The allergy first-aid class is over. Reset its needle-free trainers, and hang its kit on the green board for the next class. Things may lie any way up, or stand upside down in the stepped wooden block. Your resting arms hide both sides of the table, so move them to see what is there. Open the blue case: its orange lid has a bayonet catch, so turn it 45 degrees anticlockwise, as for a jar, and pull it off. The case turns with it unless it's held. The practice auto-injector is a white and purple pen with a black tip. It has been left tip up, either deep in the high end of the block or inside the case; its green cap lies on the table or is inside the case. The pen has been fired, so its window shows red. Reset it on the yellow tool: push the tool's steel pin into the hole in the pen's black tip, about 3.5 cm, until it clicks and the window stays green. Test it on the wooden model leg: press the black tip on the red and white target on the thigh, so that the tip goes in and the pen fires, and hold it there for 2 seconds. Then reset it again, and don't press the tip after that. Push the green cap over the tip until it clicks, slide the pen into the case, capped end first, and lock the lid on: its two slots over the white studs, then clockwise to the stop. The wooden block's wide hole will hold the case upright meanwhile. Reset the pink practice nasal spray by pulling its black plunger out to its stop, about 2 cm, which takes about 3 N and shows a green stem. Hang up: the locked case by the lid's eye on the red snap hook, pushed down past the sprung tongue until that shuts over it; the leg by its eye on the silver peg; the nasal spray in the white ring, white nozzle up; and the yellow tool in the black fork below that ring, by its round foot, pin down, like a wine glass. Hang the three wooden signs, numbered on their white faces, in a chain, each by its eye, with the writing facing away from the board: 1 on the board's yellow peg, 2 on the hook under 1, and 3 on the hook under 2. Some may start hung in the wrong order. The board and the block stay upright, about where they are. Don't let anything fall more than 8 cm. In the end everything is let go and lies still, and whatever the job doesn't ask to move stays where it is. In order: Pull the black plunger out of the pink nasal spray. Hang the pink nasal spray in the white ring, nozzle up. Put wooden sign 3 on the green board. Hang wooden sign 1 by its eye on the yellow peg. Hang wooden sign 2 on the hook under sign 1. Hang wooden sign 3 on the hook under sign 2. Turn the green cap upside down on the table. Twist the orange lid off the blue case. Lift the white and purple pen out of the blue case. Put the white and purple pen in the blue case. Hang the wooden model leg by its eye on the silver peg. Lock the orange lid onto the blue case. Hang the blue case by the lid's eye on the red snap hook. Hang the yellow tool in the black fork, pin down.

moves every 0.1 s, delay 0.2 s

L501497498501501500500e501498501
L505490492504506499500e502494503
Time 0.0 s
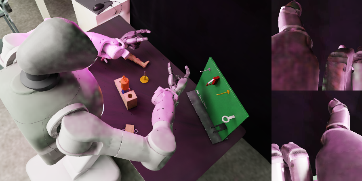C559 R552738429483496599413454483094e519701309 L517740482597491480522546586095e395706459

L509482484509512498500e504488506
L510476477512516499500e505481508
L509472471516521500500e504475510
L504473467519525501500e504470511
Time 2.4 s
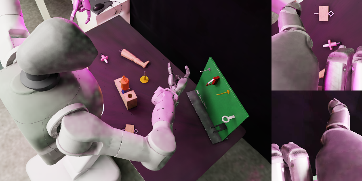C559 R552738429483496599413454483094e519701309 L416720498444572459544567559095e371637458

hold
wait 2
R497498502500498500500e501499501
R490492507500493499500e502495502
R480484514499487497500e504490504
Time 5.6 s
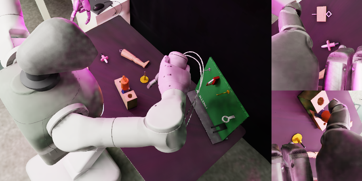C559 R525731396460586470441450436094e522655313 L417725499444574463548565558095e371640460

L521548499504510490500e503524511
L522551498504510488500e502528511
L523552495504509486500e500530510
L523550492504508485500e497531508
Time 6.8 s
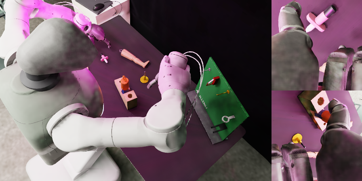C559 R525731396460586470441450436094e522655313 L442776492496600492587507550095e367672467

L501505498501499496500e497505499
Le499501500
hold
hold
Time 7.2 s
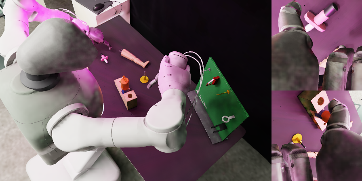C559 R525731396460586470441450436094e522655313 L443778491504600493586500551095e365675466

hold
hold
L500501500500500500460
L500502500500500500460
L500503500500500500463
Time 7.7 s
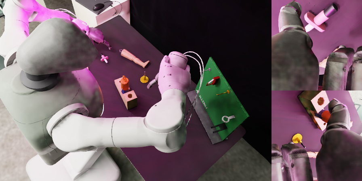C559 R525731396460586470441450436094e522655313 L443778491504600493586500551081e365675466

L500504500500500500477
L500504500500500500493
L500503500
L500503500
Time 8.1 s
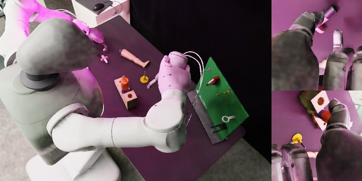C559 R525731396460586470441450436094e522655313 L443779491504600493586500551029e365675466

L500503500
L500503500
L500504500
L500504500
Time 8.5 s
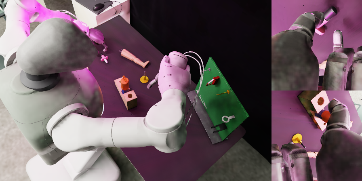C559 R525731396460586470441450436094e522655313 L443781491504600493586500551029e366676466

L500502500
L500502500
L500504500
L500504500
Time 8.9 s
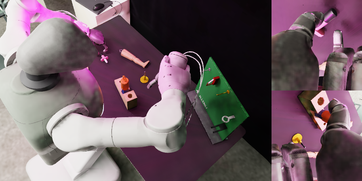C559 R525731396460586470441450436094e522655313 L443782491504600493586500551029e367676467

L500504500
L500504500
L500502500
L500502500500499500500
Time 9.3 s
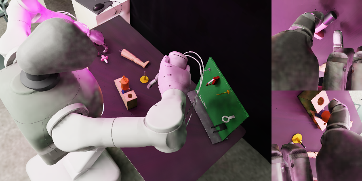C559 R525731396460586470441450436094e522655313 L443783491504600493586500551029e368677467

L500503500
L500504500
L500504500
L500503499
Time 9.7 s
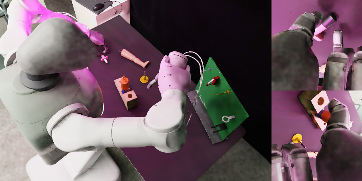C559 R525731396460586470441450436094e522655313 L443784491504600493586500551029e369678467

L500502500
L500502500
L501503500
L501502500
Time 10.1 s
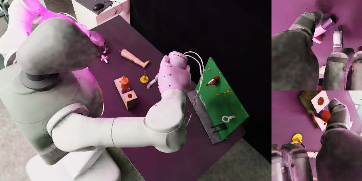C559 R525731396460586470441450436094e522655313 L443786491504600493586500552029e369678467

L500501499
L500501500
L500502500
hold
hold
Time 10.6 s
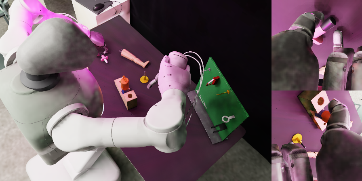C559 R525731396460586470441450436094e522655313 L443786491504600493586500552029e370679467

L500501500
hold
L500501500
L500502500
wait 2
L500501500
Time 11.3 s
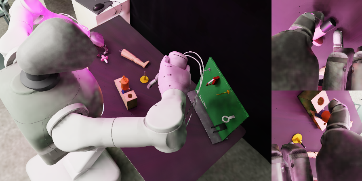C559 R525731396460586470441450436094e522655313 L443787491504600493586500551029e371679467

hold
L500502500
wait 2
L500501500
hold
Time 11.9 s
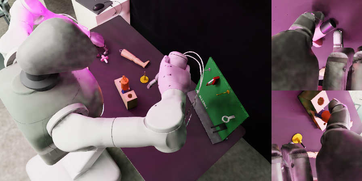C559 R525731396460586470441450436094e522655313 L443788491504600493586500551029e371679467

L500502500
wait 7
L500500500
L500500500500500500471
L500500500500500500471
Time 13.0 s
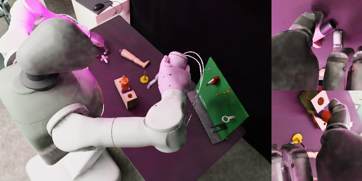C559 R525731396460586470441450436094e522655313 L443788491504600493586500551029e371680467

L500500500500500500491
L500500500500500500491
L500500500500500500491
L500497500
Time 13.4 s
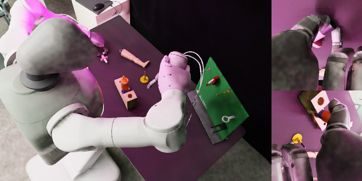C559 R525731396460586470441450436094e522655313 L443788491504600493586500551012e371679467

L500494500
L499482501
L499470501
L500481502
L500495501
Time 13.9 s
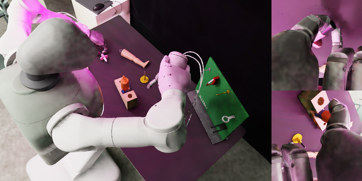C559 R525731396460586470441450436094e522655313 L443781491504600493586500551012e368677467

hold
hold
hold
hold
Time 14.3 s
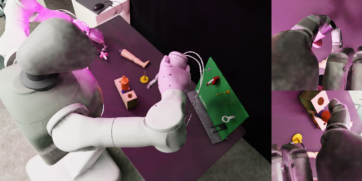C559 R525731396460586470441450436094e522655313 L443779491504600493586500551012e366675466

R502495509502498497500e500498505
R506482532508492490500e499495514
R505465558516486482500e497491524
R499452572520483479500e495489529
R491446573520481479500e493489530
R485452561518483482500e493491525
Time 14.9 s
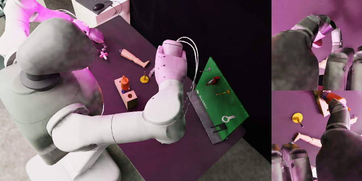C559 R527720414482597482445475421094e521653320 L443779491504600493586500551012e365675466

R486469537511489490500e495494515
R494488513504496497500e498498506
R499498503
hold
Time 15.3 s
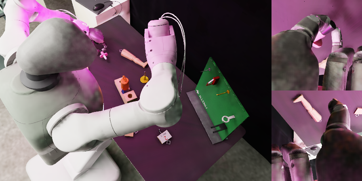C559 R522703435505600502460504409094e518649329 L443779491504600493586500551012e365675466

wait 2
L505499498499499499491e502501500
L519494494497498497491e506502501
L537486487493497493491e511504502
L552480479490495490491e516505503
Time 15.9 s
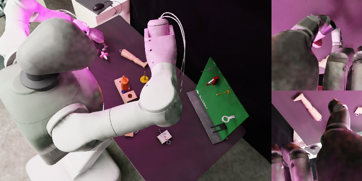C559 R522703436505600502460504408094e518649329 L445779491506600492585499552012e367676467

L562474470486494489491e520507503
L569468462483494488491e523510502
L571463456480495487491e524512501
L569458450476495487491e525513500
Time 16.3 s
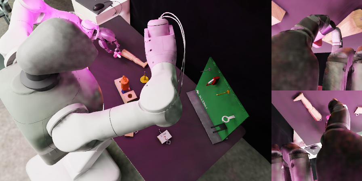C559 R522703436505600502460504408094e518649329 L470768480522594475580497560012e374678468

L564454448475496488491e525513499
L557452448475497489491e523514498
L548453451475498490491e521515496
L538457457476499492491e518513496
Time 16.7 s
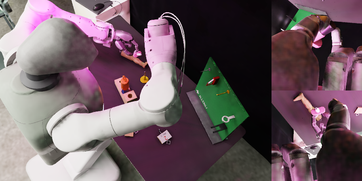C559 R522703436505600502460504408094e518649329 L502745456544570444575506566012e385684467

L529462465480500494491e515511496
L520471475485500496491e511509497
L511484486491500498491e506505498
L504495495497500499491e502502499
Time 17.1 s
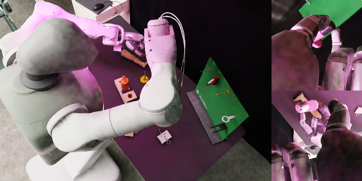C559 R522703436505600502460504408094e518649329 L515730442550547428575517563012e391689466

hold
hold
hold
hold
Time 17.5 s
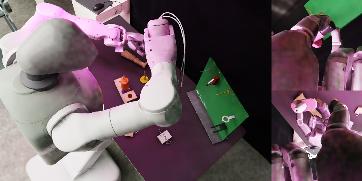C559 R522703436505600502460504408094e518649329 L516727440551543425576519562012e393690466

R500504500499501500468
R501508499499501500468
R500509499499501500490
R501507500
R500506500
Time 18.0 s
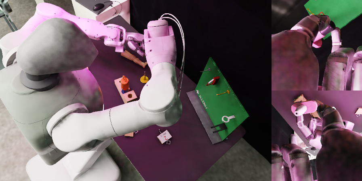C559 R523705436505600501459503409060e519650330 L517727440551543425576519562012e393690466

R500506499
R500505499
R501504500499501500468
R501504500499501500468
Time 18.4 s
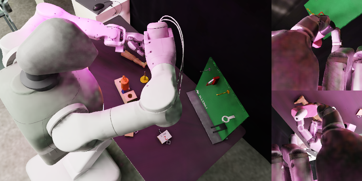C559 R523707436505600501459503409060e519651330 L517727440551543425576519562011e393690466

R500505499500501500491
R500504499
R500503499
R500504500
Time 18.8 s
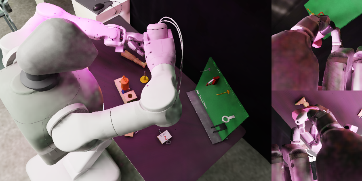C559 R523709436506600501457503410028e519651330 L517727440551543425576519562011e393690466

R500504500
R500503500499501500500
R500503500
R500504499
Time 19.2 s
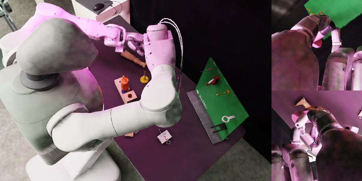C559 R523711436506600500457503410028e519652330 L517727440551543425576519562011e393690466

R501504499
R501504500
R500504500
R500502499
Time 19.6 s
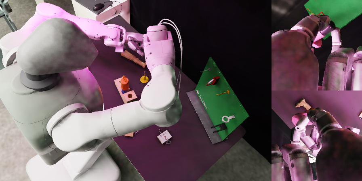C559 R523712436506600500456502410028e519652331 L517727440551543425576519562011e393690466

R500500499499500500471
R500500500500501500471
R499501500500500500491
R500500500500500500491
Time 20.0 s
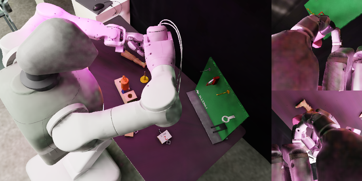C559 R523713436506600500456502410011e519653331 L517727440551542425576519562011e393690466

R500500500500500500491
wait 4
L499502500
L498503501
L498504501
L498505501
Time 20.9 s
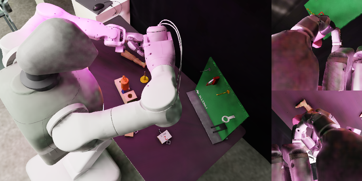C559 R523713436506600500456502410011e519653331 L516728440551542425576519562011e393690466

L498505501
L498504501
L498504501
L498504501
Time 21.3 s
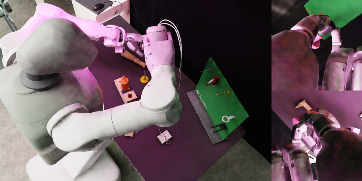C559 R523713436506600500456502410011e519653331 L516729440551542425576519562011e392690466

L498504501
L499503501
L499503501
L498504501
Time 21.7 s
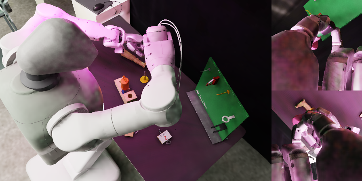C559 R523713436506600500456502410011e519653331 L515730440551542425576519562011e392691465

L498505501
L498505501
L498504501
L499503501
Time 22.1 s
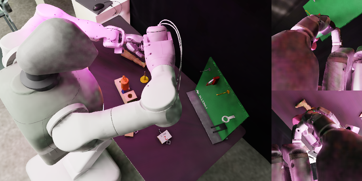C559 R523713436506600500456502410011e519653331 L515731441551542425576519562011e392691465

L499502500
L499502500
L499502501
L499502501
